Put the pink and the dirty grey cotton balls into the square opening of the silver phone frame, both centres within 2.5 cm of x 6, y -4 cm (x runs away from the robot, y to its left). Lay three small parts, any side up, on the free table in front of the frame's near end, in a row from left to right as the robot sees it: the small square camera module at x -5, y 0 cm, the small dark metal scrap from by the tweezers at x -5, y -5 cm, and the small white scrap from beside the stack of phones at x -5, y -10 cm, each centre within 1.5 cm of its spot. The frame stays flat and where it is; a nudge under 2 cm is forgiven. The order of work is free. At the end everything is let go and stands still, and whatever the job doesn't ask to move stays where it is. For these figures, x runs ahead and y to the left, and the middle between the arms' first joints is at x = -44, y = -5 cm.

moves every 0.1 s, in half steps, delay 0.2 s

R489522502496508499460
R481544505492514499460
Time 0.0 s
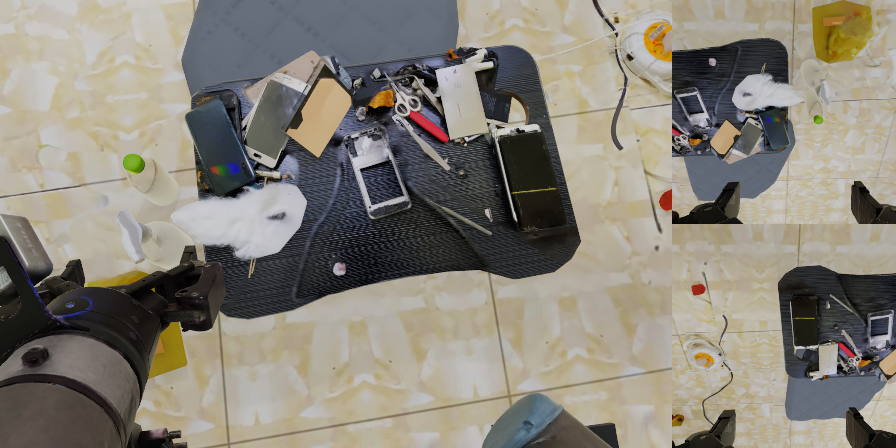C581 R609622278495587550401501489087 L463625260493588547401499488088

R460590510484530499460
R445628515476542500490
R428662519471552501460
R416684521467560503468
R409698522465566505482
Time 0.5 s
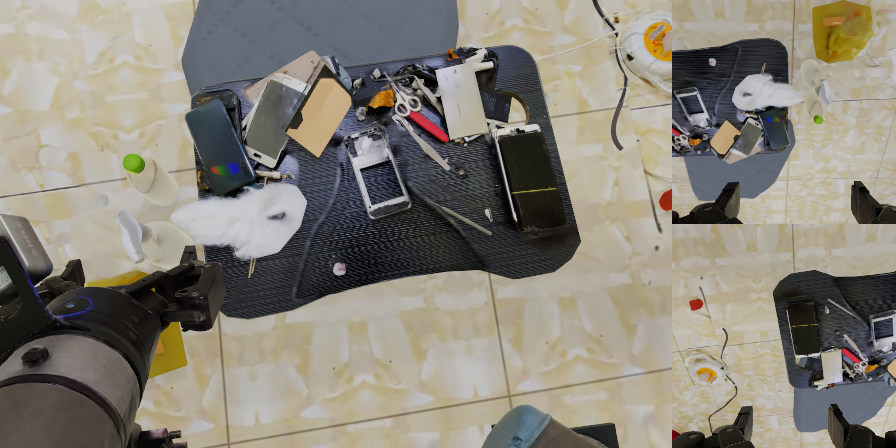C581 R604634279501590543400500502049 L463625260493588547401499488088

R405706521465568506483
R406712519464570510489
R406714519464570512500
R408718518465570515500
R410718516465570519500
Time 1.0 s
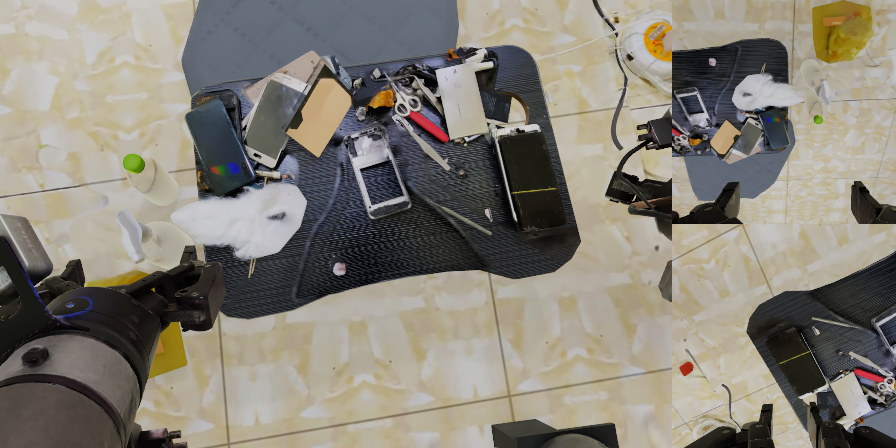C581 R590664283508597524407499536031 L463625260493588547401499488088

R419718515469568519500
R425716512470566522500
R440696509477552519500
R454676507484538514500
R469638503489522508500
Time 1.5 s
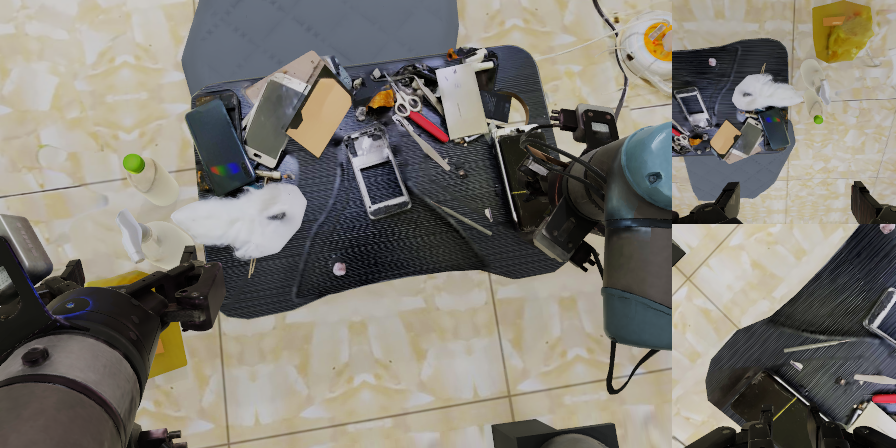C581 R578696286503600505425499566031 L463625260493588547401499488088

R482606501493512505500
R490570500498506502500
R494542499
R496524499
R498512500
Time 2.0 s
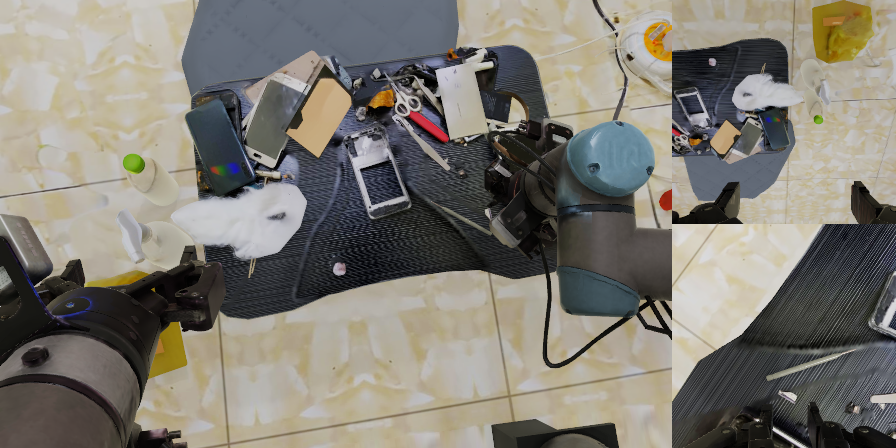C581 R575713286500600500432500573031 L463625260493588547401499488088

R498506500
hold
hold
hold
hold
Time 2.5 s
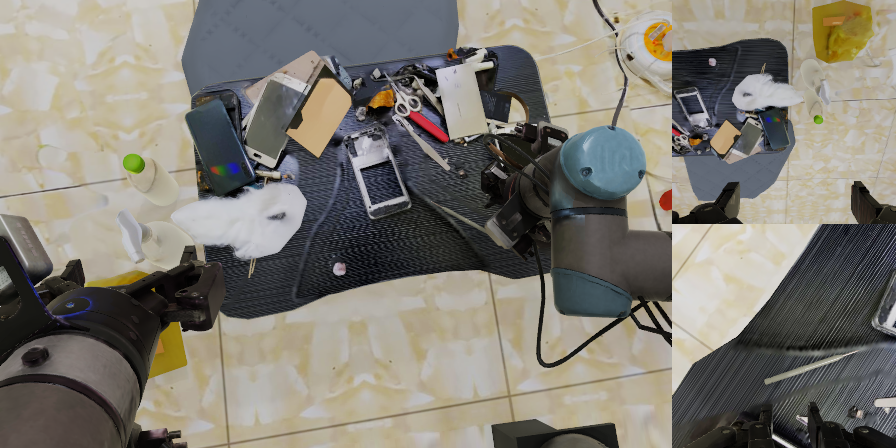C581 R574715286500600500432500573031 L463625260493588547401499488088

hold
R503502521500526500500
R508506542500554500500
R508508554500568500500
R509508560500572500500
R509506546500556500500
R505504531500536500500
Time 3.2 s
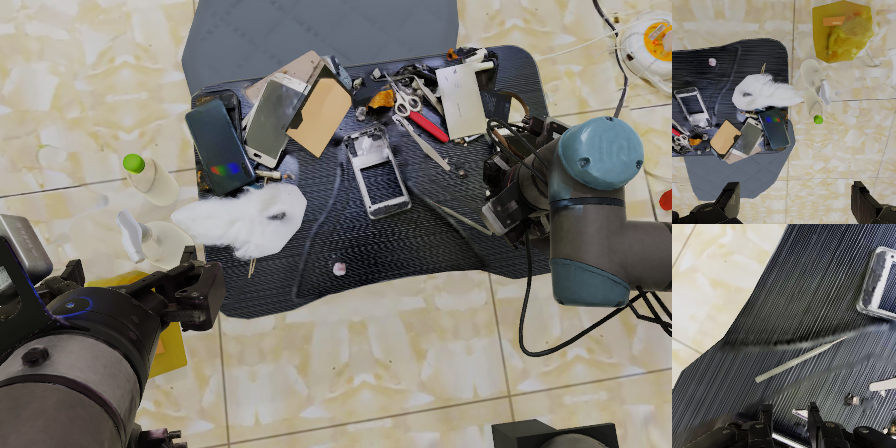C581 R575716290500600500448500585031 L463625260493588547401499488088

R505502519500520500500
R502500511500510500500
R503498507
R501498504
hold
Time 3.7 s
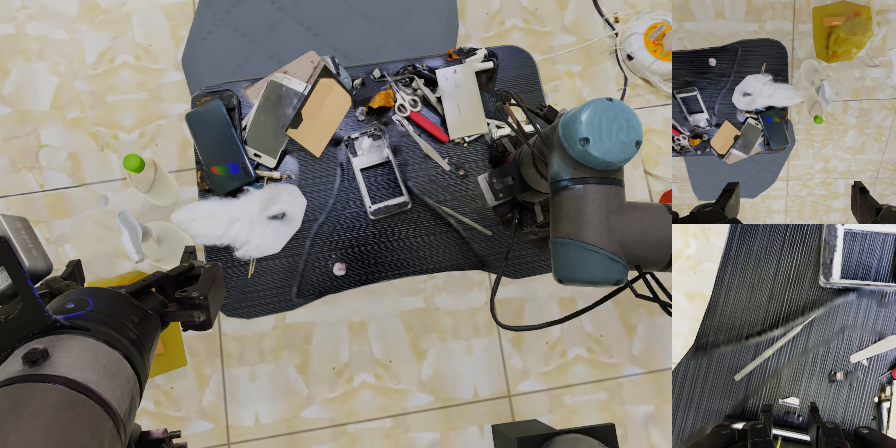C581 R575717294500600500462500592031 L463625260493588547401499488088

hold
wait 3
R500520500500494500500
R498540500500488500500
R498556500500488500500
R498568498500490500500
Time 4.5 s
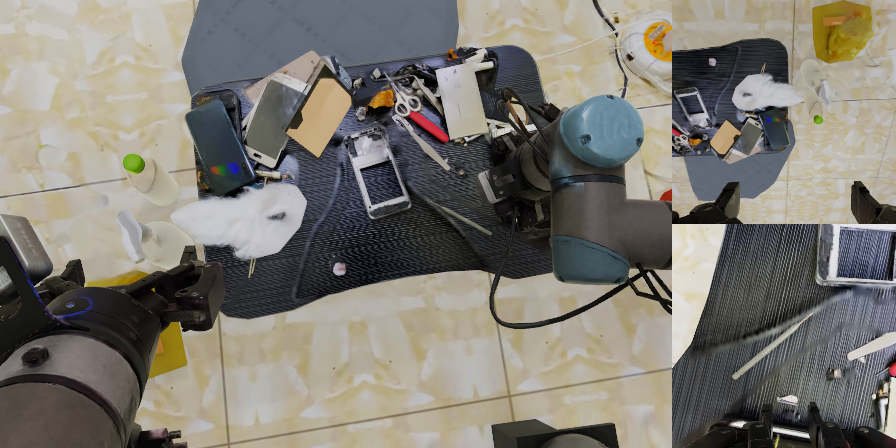C581 R575717295500600500462500592031 L463625260493588547401499488088

R498562498500494500500
R498554498
R498540498
R498528498
R498516498
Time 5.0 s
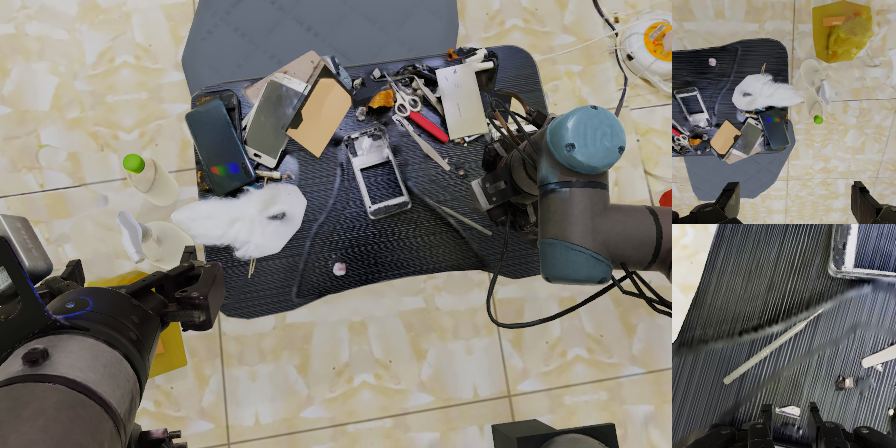C581 R575726295500600500458500591031 L463625260493588547401499488088

R498510498
R498506498
hold
hold
hold
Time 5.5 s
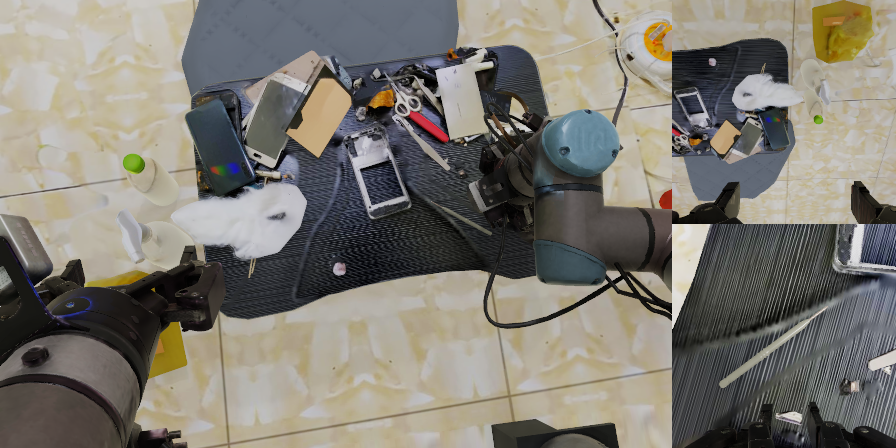C581 R575728294500600500458500591031 L463625260493588547401499488088

hold
hold
hold
hold
R500500502
hold
hold
hold
hold
R500502500
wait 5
R500496498
R500492498
R500492498
R500492498
R502494500
R502498502
R502502502
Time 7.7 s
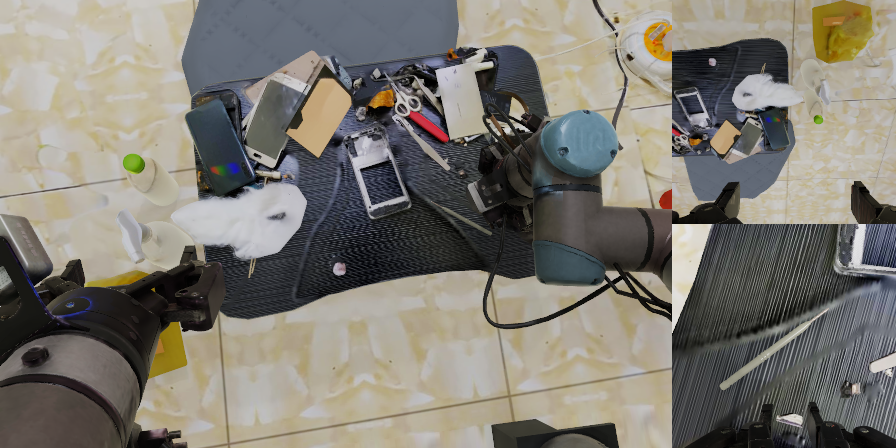C581 R575728294500600499458501591031 L463625260493588547401499488088

R500504502
R500504500
R500504500
R500504500
R500504500
R500504498
R500504498
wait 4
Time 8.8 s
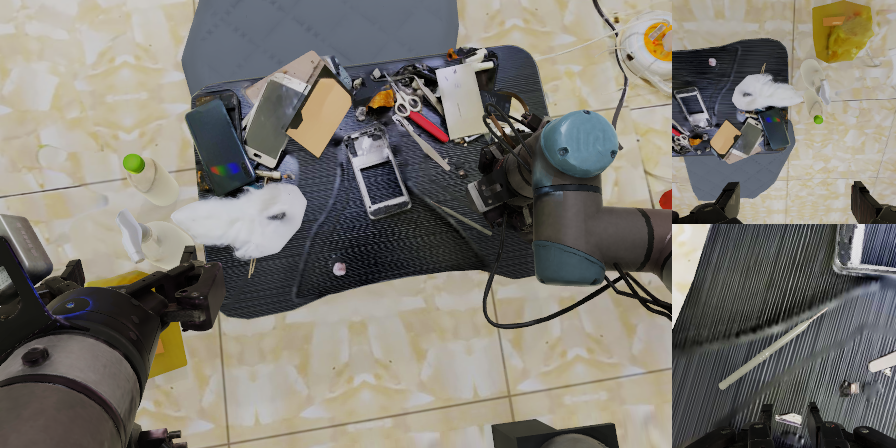C581 R575728294500600500458500591031 L463625260493588547401499488088

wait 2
R502498502500500500470
R502498502500500500470
R500498502500500500470
hold
R500500502500500500480
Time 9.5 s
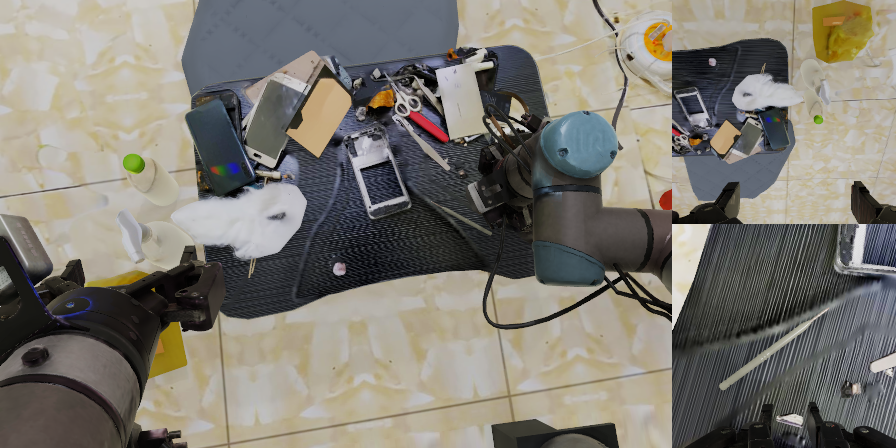C581 R575728294500600500458500591020 L463625260493588547401499488088

R500500502500500500481
R500500500500500500481
hold
R500482500
R498462498
R470442475
R441426452
R401438419
R373456397
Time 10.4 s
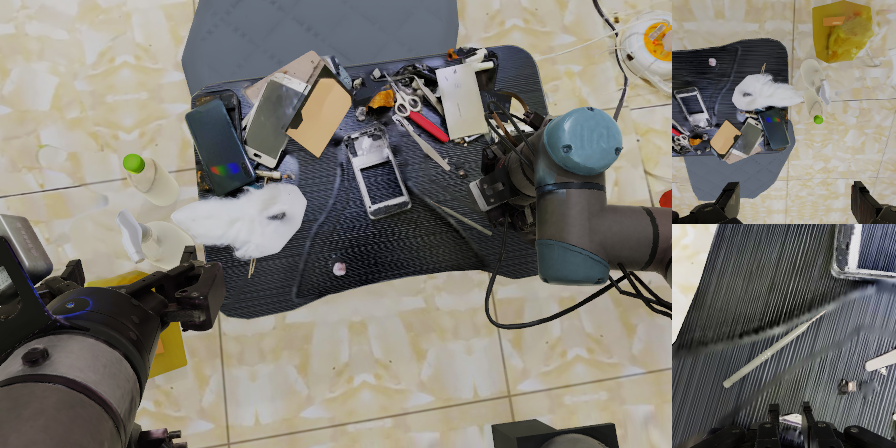C581 R574724293500600499458501591020 L463625260493588547401499488088

R364484387
R364506385
R392532406
R415552426
R445556451
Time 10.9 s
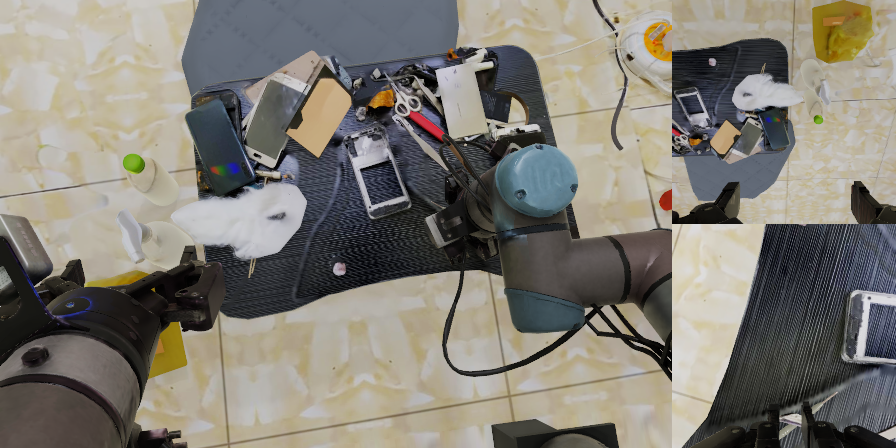C581 R555720278500600499458501591020 L463625260493588547401499488088

R468556471
R482540483
R491526491
R497514495
R499508496
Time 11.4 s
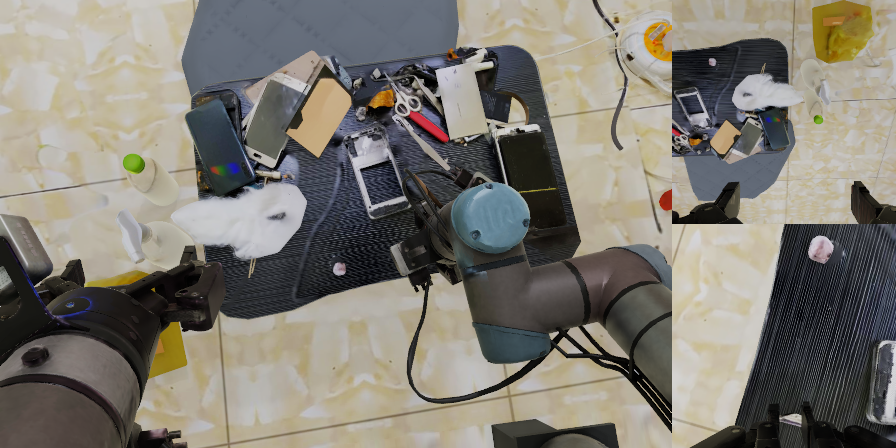C581 R548727273500600500458500591020 L463625260493588547401499488088

R498504498
hold
hold
hold
hold
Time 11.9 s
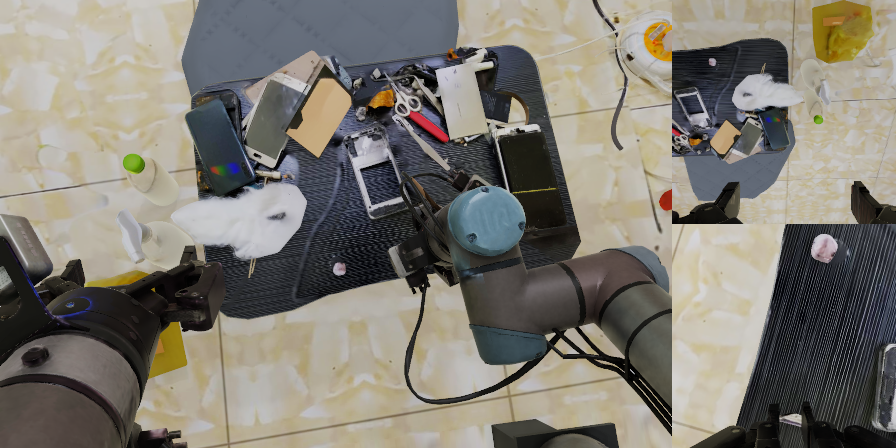C581 R548728272500600500458500591020 L463625260493588547401499488088

R500500500500500500514
R500500500500500500506
R503478505500500500506
R505456507500500500506
R527448549500502500500
R546444590502504500500
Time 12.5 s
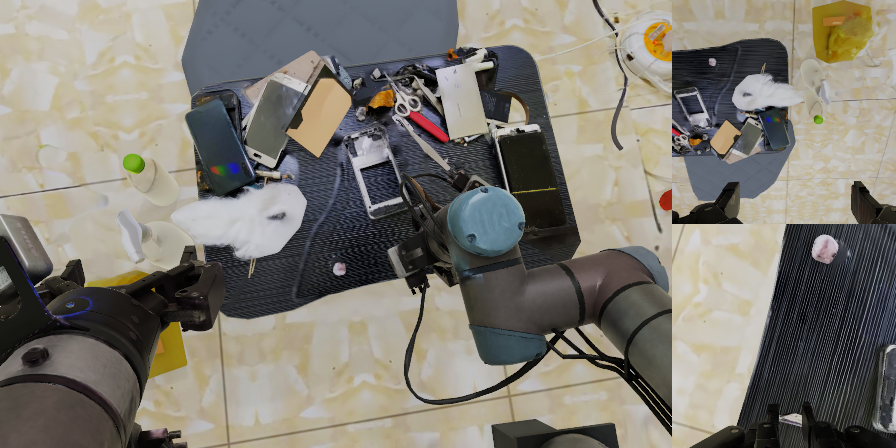C581 R548727272501600499458501591029 L463625260493588547401499488088

R567458628502506500500
R581470655502508500500
R581484653500508500500
R578492644500508500500
R563496615
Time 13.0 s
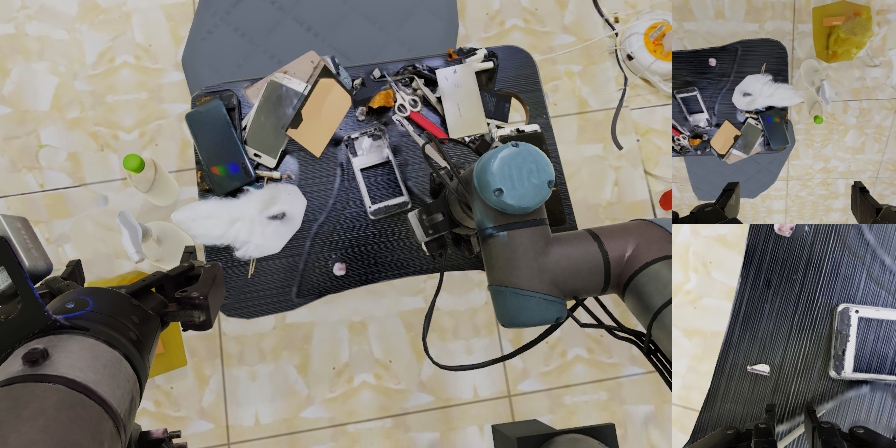C581 R556720288500600500460500592025 L463625260493588547401499488088

R551498589
R533498558
R521500536
R513500520
R507500509
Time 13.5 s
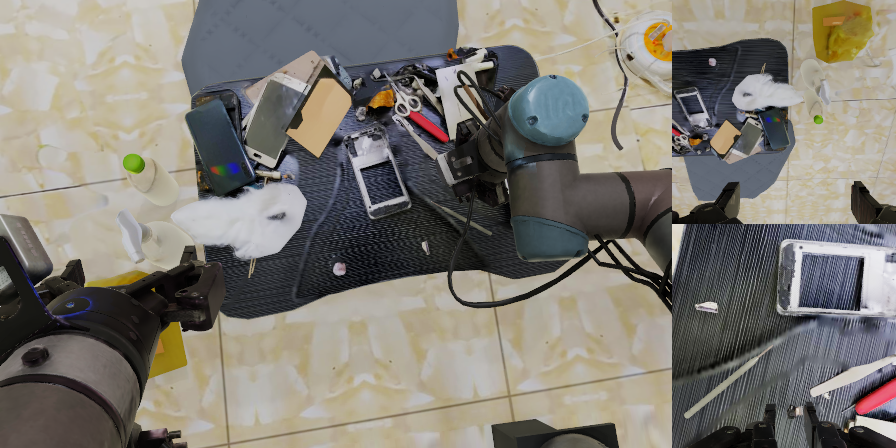C581 R564720302500600500462500593025 L463625260493588547401499488088

R503500505
R504500503
hold
hold
hold
hold
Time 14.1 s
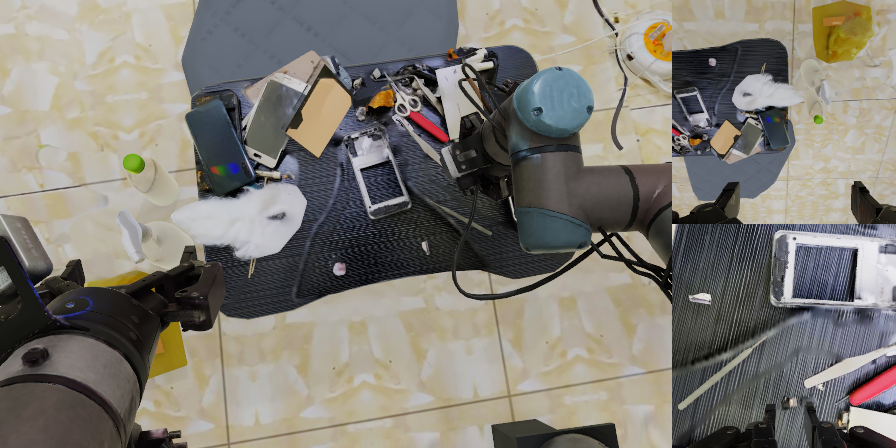C581 R565720303500600500462500593025 L463625260493588547401499488088

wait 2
R498512500
R498526500
R498538500
R498546498
R498542498
R498536498
R498528498
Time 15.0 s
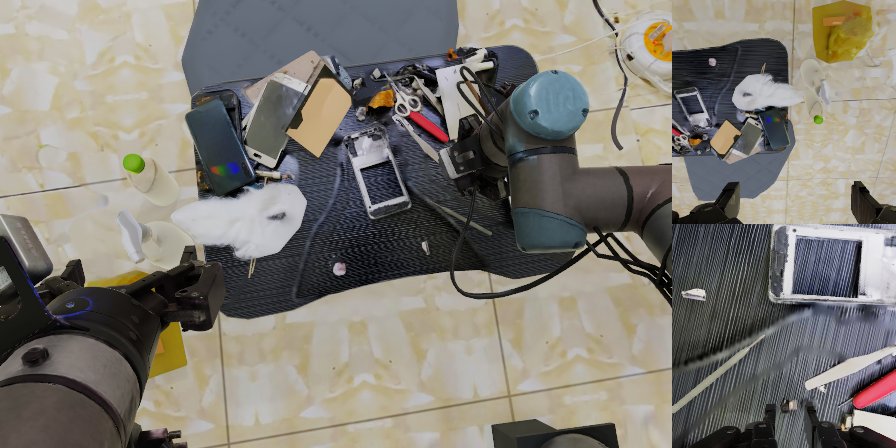C581 R565724304500600500463500593025 L463625260493588547401499488088

R498520498
R498512498
R498508498
R498504500
hold
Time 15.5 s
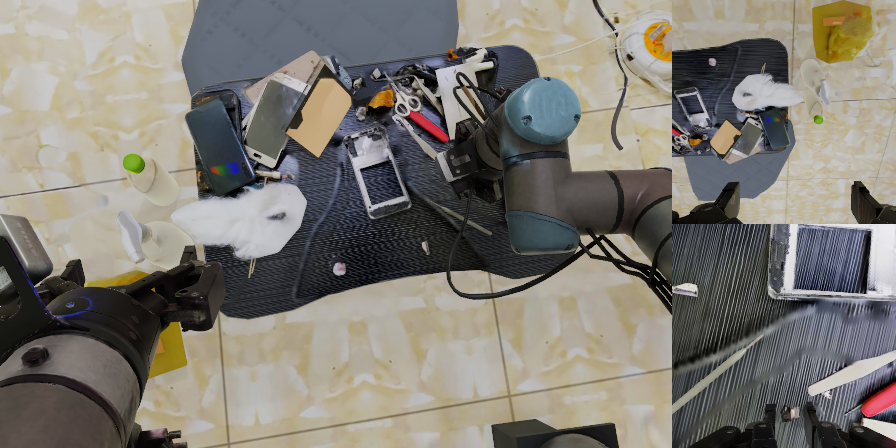C581 R565728303500600500463500593025 L463625260493588547401499488088

hold
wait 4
R502500500500500500475
R502500500500500500475
R502500500500500500475
hold
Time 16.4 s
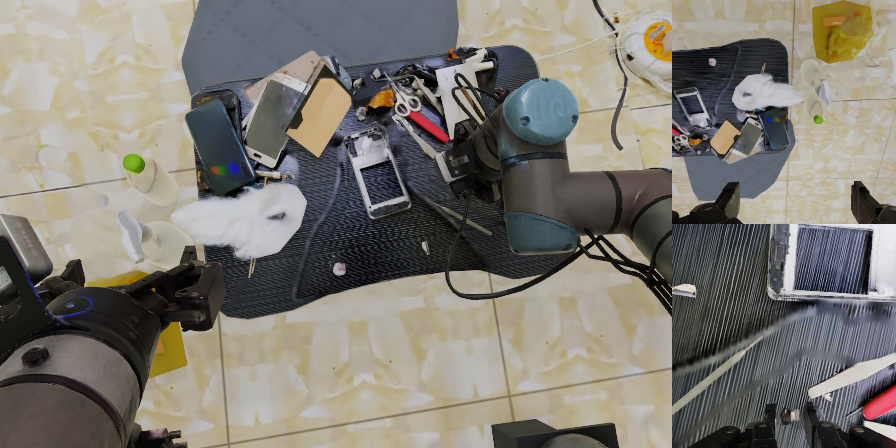C581 R564728303500600500462500593025 L463625260493588547401499488088

R500500500500500500485
R500500500500500500487
R500500500500500500487
R500482500500500500487
R500464500
R478444474
R457428453500498500490
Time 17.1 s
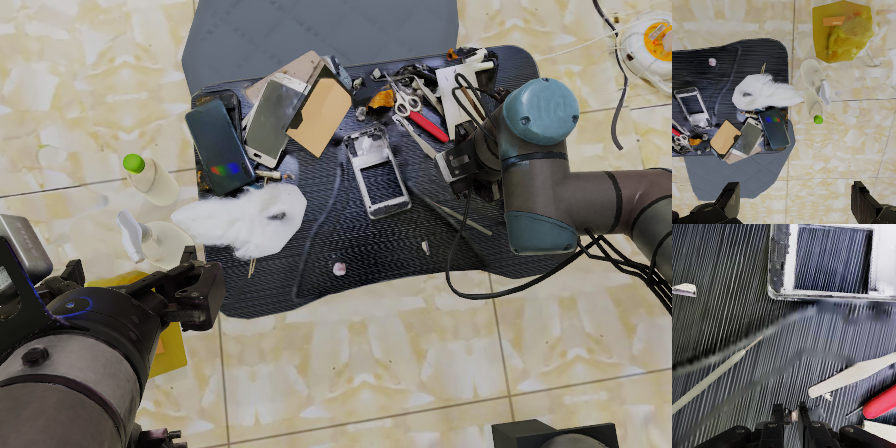C581 R565727303500600500462501593014 L463625260493588547401499488088

R424438417500474500490
R399452385500452500490
R382472366500434500490
R373486356500422500490
R380504363500422500490
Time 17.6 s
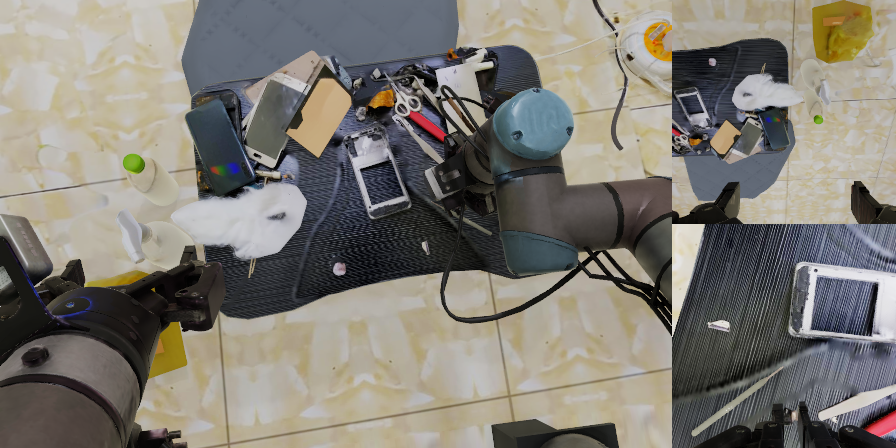C581 R555719293500600500452500588014 L463625260493588547401499488088

R389518373500426500490
R415538401500446500490
R437552425500464500490
R459554453502480500490
R476552470500490500490
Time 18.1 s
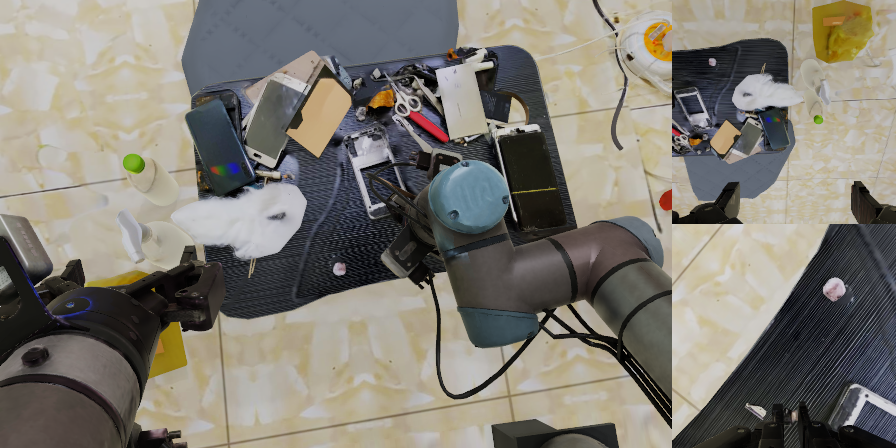C581 R539721275500600500424500565014 L463625260493588547401499488088

R486538484
R493524491
R497514495
R498506498
hold
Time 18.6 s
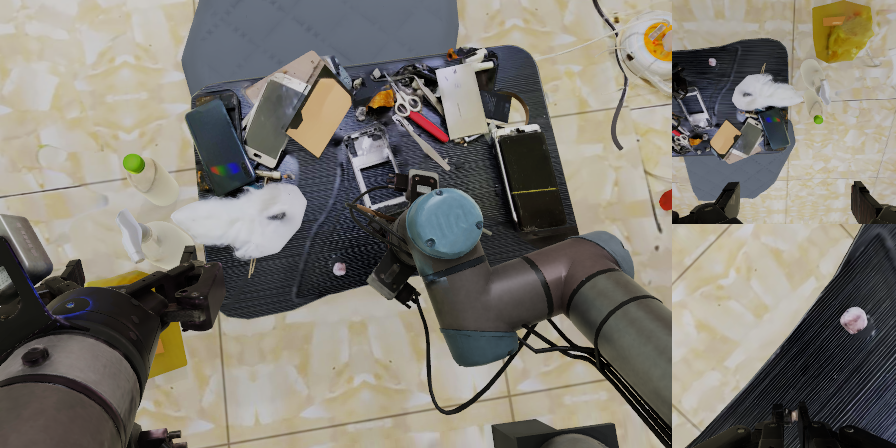C581 R536727271500600500421500562014 L463625260493588547401499488088

hold
hold
hold
R500500500500500500521
R500500500500500500521
R494478499500494500521
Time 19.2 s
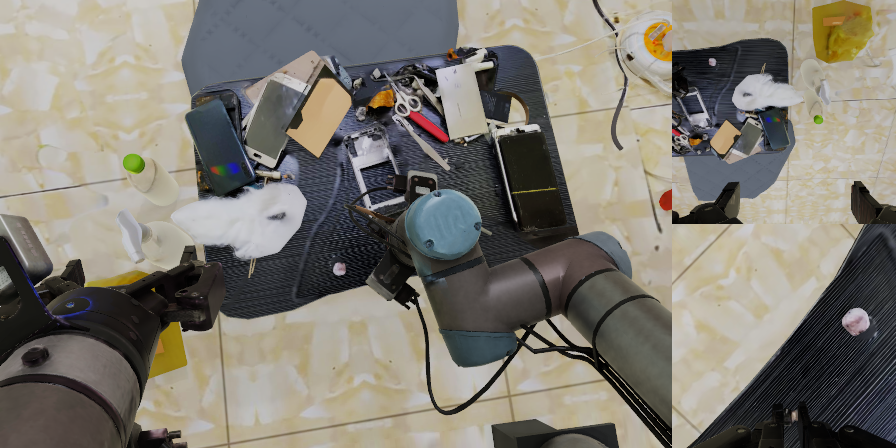C581 R536728271500600500421500562014 L463625260493588547401499488088

R488456496500490500521
R444446483500464500516
R401444472502442500500
R376458462502428500500
R363470458502422500500
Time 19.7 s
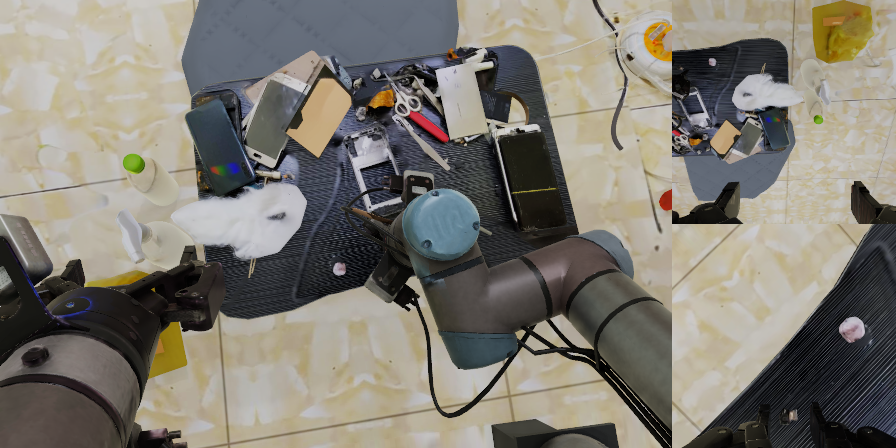C581 R533724270500600499416501555035 L463625260493588547401499488088

R382482463500434500500
R404492468500446500500
R434496479500464500500
R459498487500478500500
R479498495500488500500
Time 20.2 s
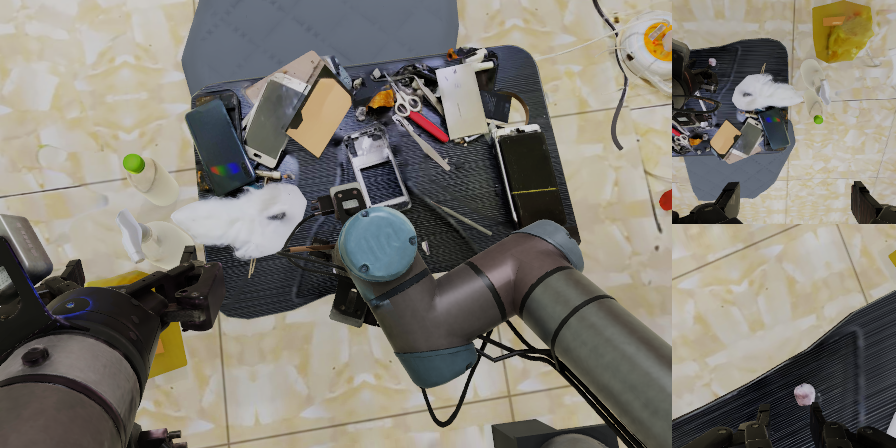C581 R515720264500600500403500523035 L463625260493588547401499488088

R490498498
R496498499
hold
hold
hold
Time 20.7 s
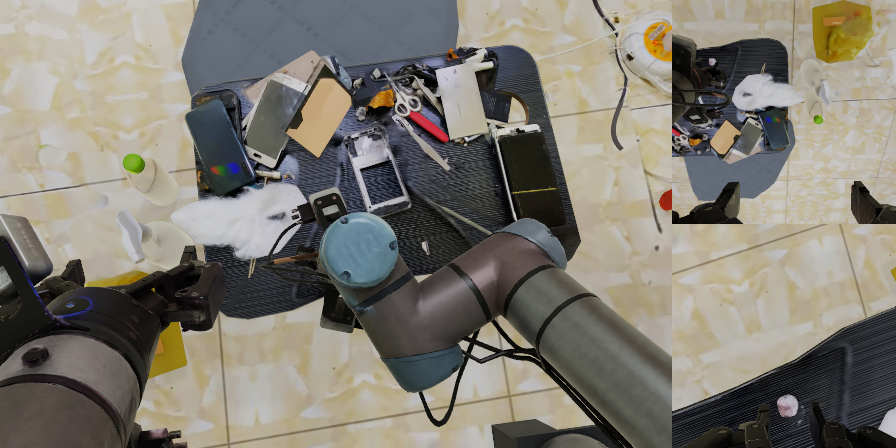C581 R513720263500600500402500518035 L463625260493588547401499488088

hold
R502516500
R502530500
R502540500
R502548500
R502542500
R502536500
R502524500
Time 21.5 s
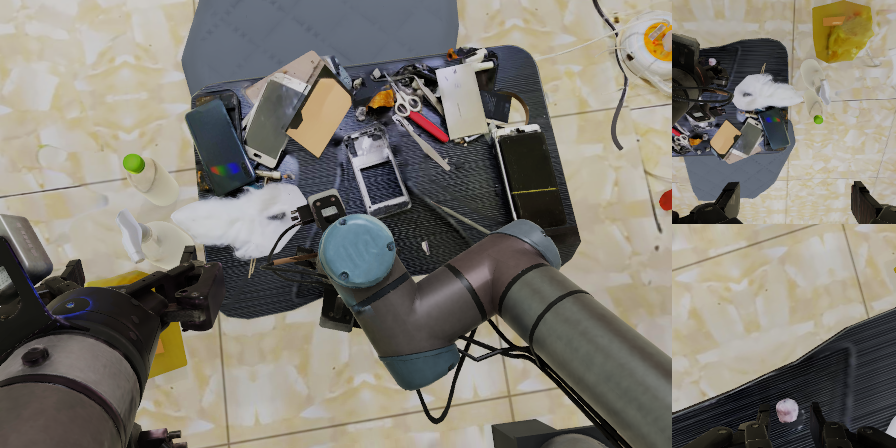C581 R512724264500600500402500518035 L463625260493588547401499488088

R502516500
R502510498
R502506498
R502504498
hold
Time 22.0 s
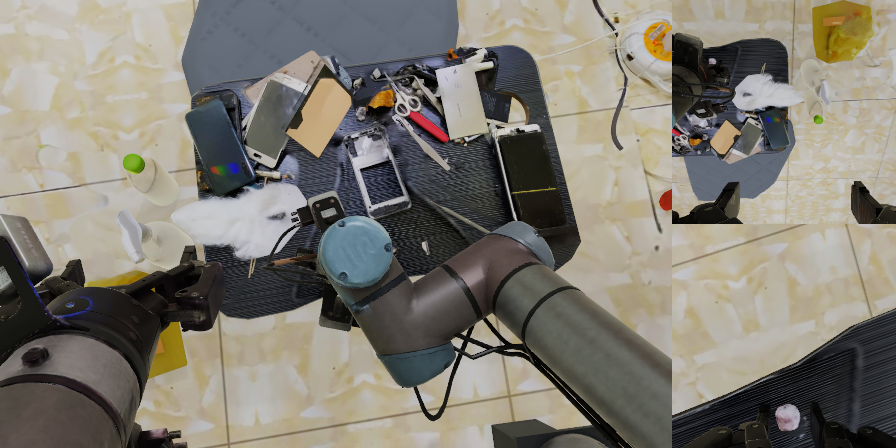C581 R513727264500600500402500518035 L463625260493588547401499488088

hold
R502500500500500500466
R502500502500500500466
R500500502500500500466
hold
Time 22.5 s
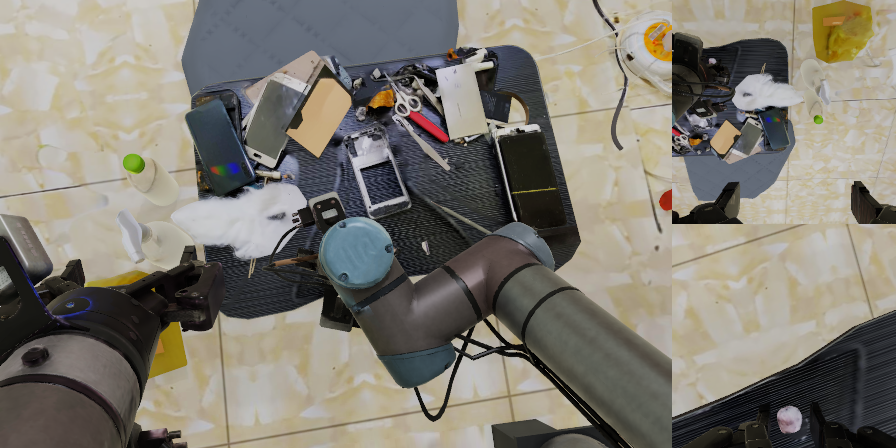C581 R513728263500600500402500518035 L463625260493588547401499488088

R500498500500500500476
R500498500500500500490
R500498500500500500490
R500478502500500500490
R500456502
R520438538500492500490
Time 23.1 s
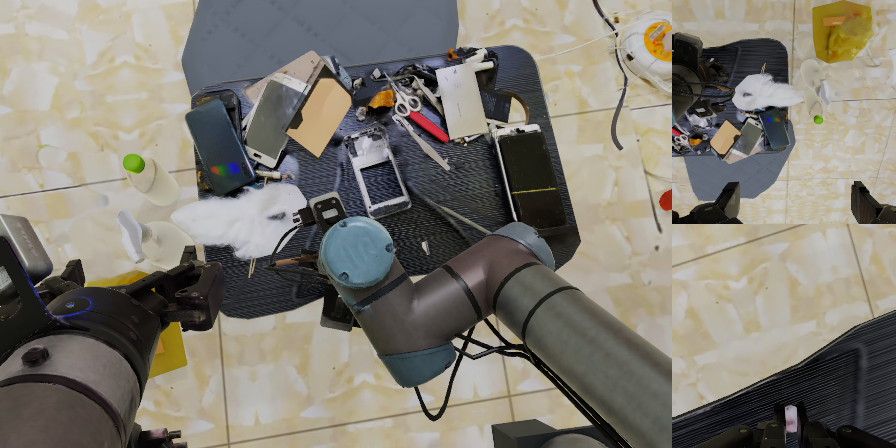C581 R513728263501600500402500518011 L463625260493588547401499488088

R543426574500484500490
R570440617500460500490
R589456650500438500490
R598480659500424500490
R598502661500418500490
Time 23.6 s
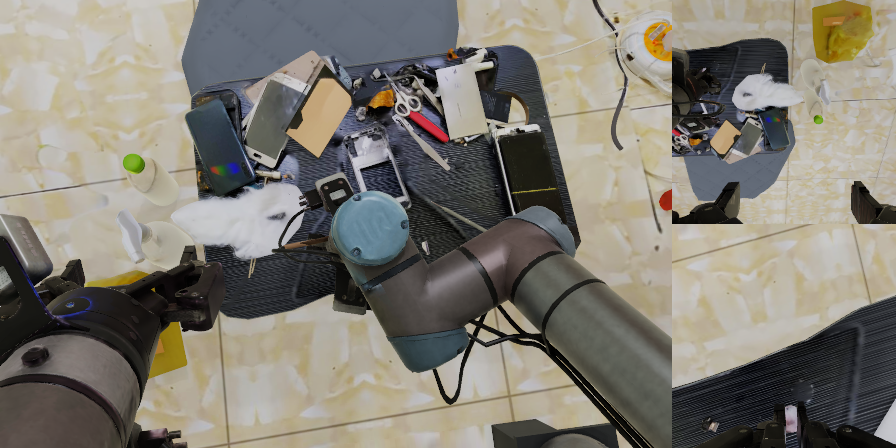C581 R518719273500600500400500508011 L463625260493588547401499488088

R581532628500434500490
R563554599500452500490
R541560563500470500490
R524558538500484500490
R513542520500492500490
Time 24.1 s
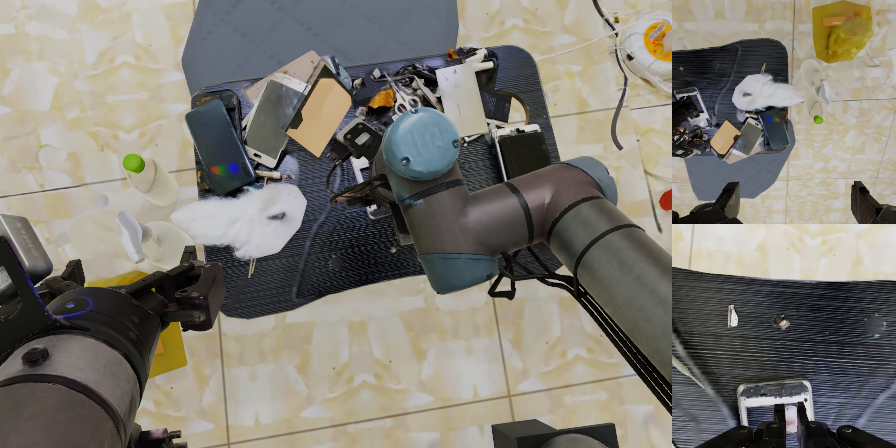C581 R530722293500600500403500474011 L463625260493588547401499488088

R507528509
R504516503
R502510500
R500506498
R500504498
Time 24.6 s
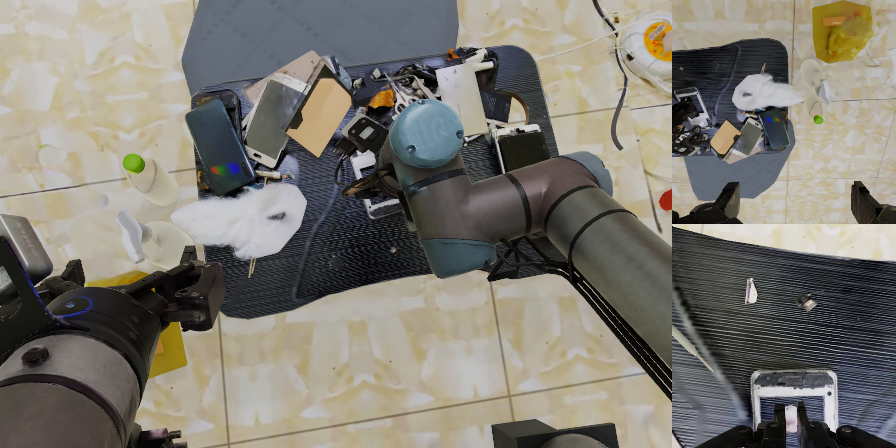C581 R532727296500600500404500471011 L463625260493588547401499488088

hold
R500502498500500500516
R500502500500500500516
R499480504500500500516
R497460508500502500516
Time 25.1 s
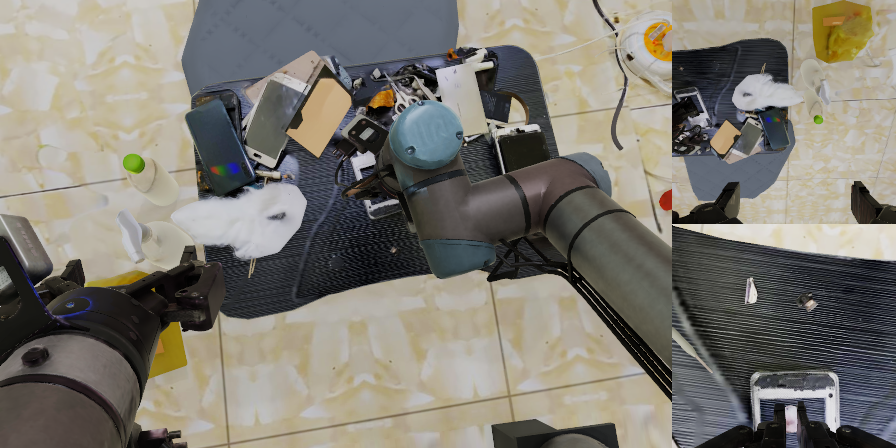C581 R532727295500600500404500471011 L463625260493588547401499488088

R482450550500512500511
R467444592500520500500
R453456630500528500500
R445472655500534500500
R445484651500534500500
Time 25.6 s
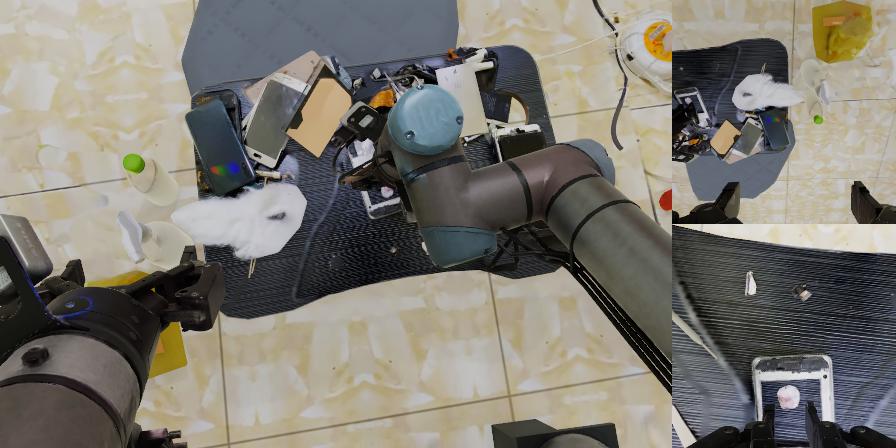C581 R530722302500600500403500476027 L463625260493588547401499488088

R447492643500532500500
R458496613500526500500
R466498588500520500500
R477498557500512500500
R486498534500508502500
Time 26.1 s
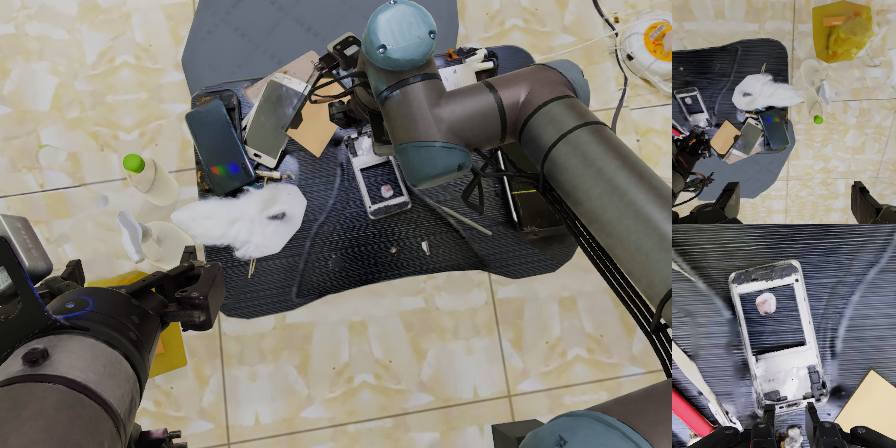C581 R523720323501600500400501492027 L463625260493588547401499488088

R491498519
R494498509
R497498506
R499498504
hold
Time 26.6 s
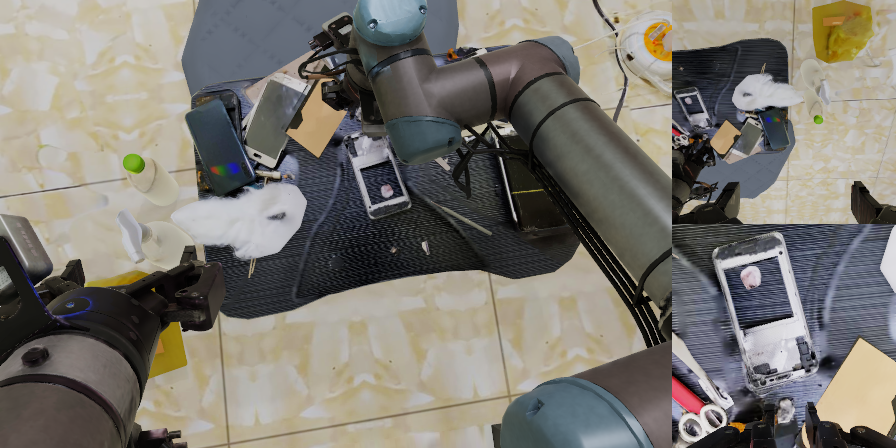C581 R521720327500600500400500495027 L463625260493588547401499488088

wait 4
R500514498
R503528496
R503540496
R503548496
R503544496
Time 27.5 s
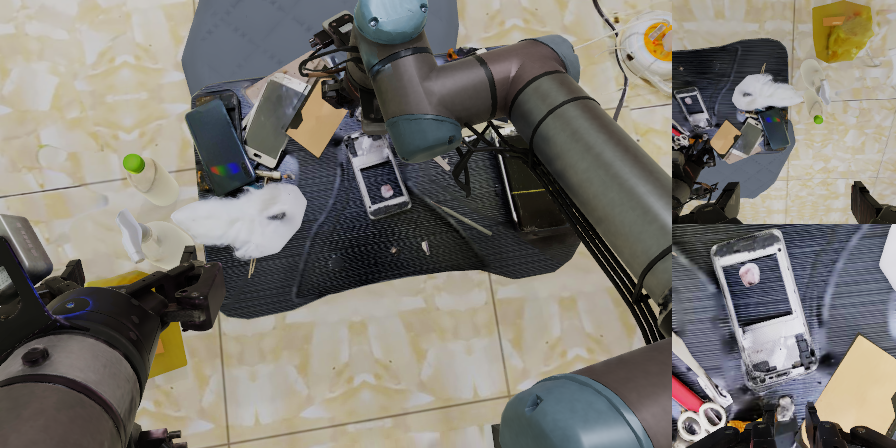C581 R521722327500600500400500495027 L463625260493588547401499488088

R500536498
R500526498
R500516498
R500510498
R500506498
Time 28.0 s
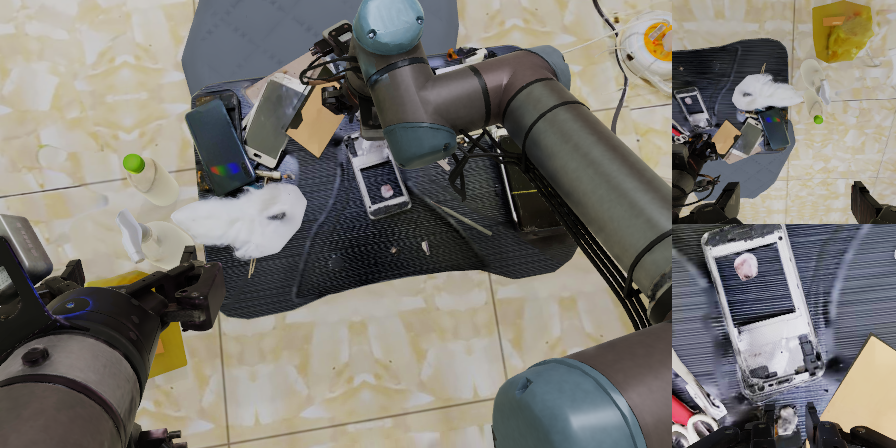C581 R521727327500600500400500495027 L463625260493588547401499488088

hold
hold
hold
hold
R500500500500498498474
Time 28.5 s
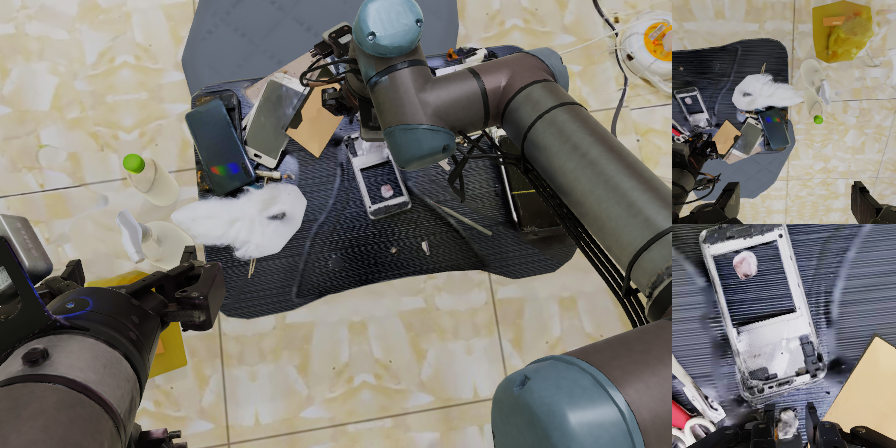C581 R521728327500600500400500495027 L463625260493588547401499488088

R500498502500500498474
R500498502500500500474
hold
R500498502500500500484
R500498500500500500486
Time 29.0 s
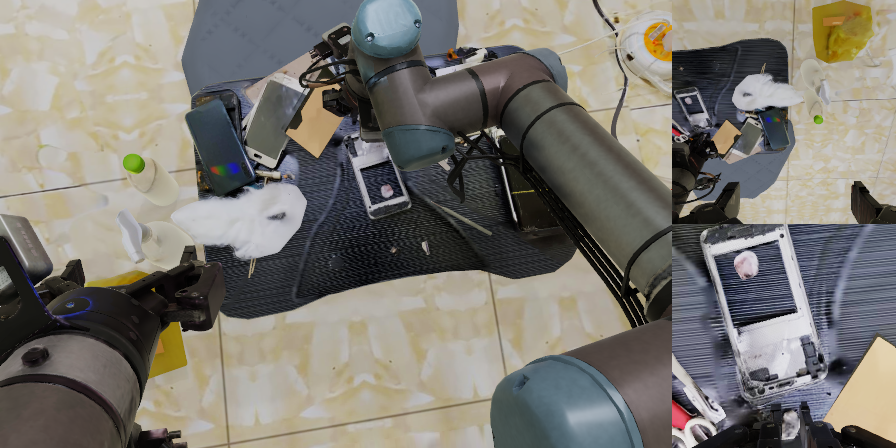C581 R521728327500600500400500495015 L463625260493588547401499488088

R500500500500500500487
R500482500500500500487
R500466500
R511444471500498500490
R519424444502494500490
R534436402502486500490
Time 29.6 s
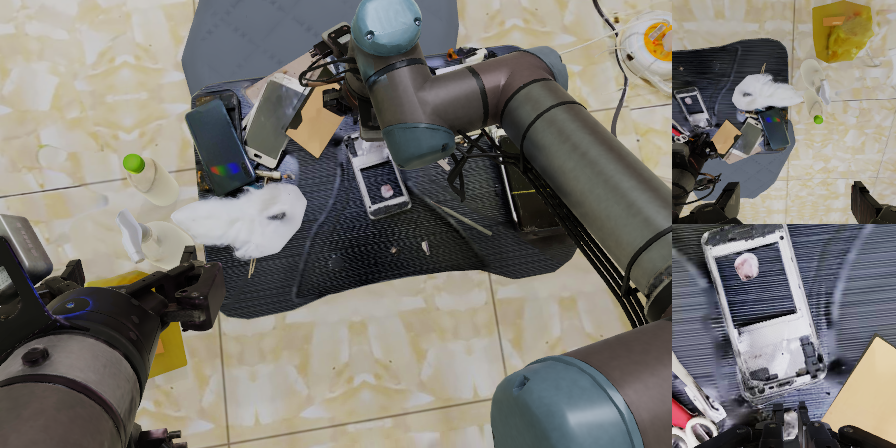C581 R521726327500600499400500495013 L463625260493588547401499488088

R546452368502478500490
R549482358500474500490
R549506358500474500490
R538532389500478500490
R527552419500484500490
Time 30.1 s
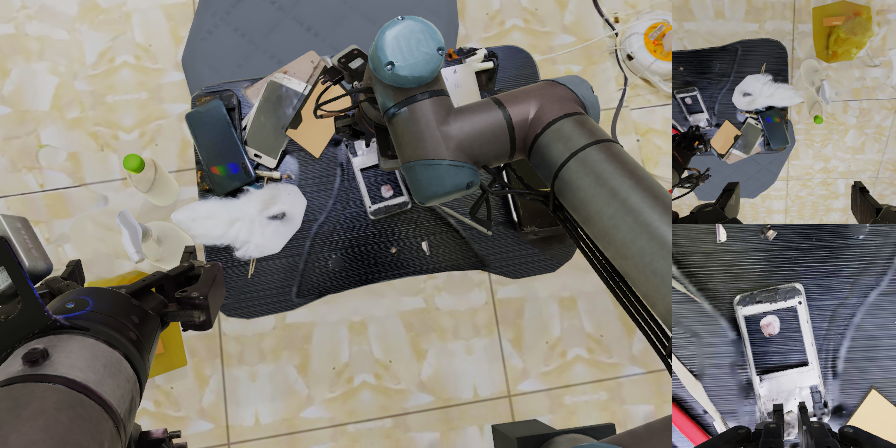C581 R527719310500600500401500486013 L463625260493588547401499488088

R518554450502490500490
R510552473
R506536487
R503526492
R503514496
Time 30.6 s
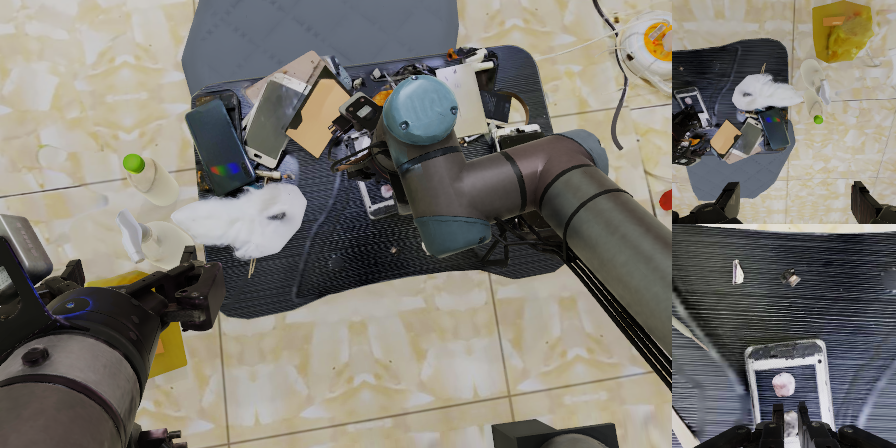C581 R530725301500600500402500479013 L463625260493588547401499488088

R503508496
R502504498
hold
hold
hold
